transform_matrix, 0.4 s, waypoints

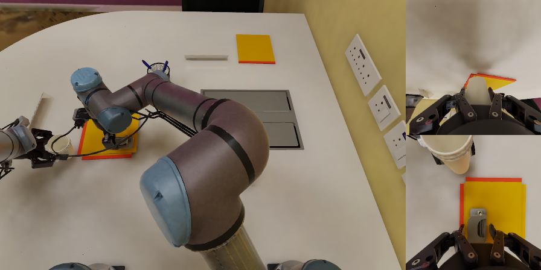R 481 292 46, 0 -1 -100, 100 5 -1, 66. L 427 452 74, 28 -77 -58, 94 34 0, 63. Camera -10 5 857, 53 -3 -85, -2 -100 3
right matrix: -0.052 0.999 -0.005 0.481 0.999 0.052 -0.010 0.292 -0.010 -0.005 -1.000 0.046; gripper: 0.066
left matrix: -0.199 0.939 0.280 0.427 0.540 0.344 -0.768 0.452 -0.818 -0.002 -0.575 0.074; gripper: 0.063

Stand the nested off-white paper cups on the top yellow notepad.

right matrix: -0.244 0.970 0.006 0.469 0.970 0.244 0.002 0.220 0.000 0.006 -1.000 0.119
left matrix: -0.199 0.939 0.281 0.465 0.539 0.344 -0.769 0.394 -0.818 -0.002 -0.575 0.070; gripper: 0.064
